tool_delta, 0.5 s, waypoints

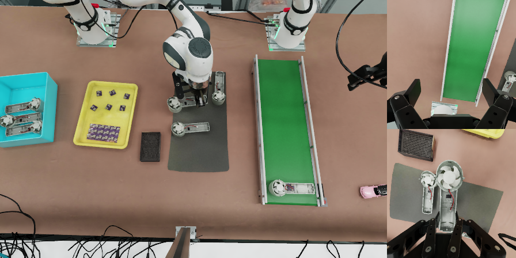R 24 918 445, -1 100 -2, -21 2 98, 43. L 491 574 326, 5 100 4, -99 6 -11, 89. Camera 1039, 1 95 32, 100 -1 0

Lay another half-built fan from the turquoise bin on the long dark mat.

R487489578499498501460 L500500500500500500501
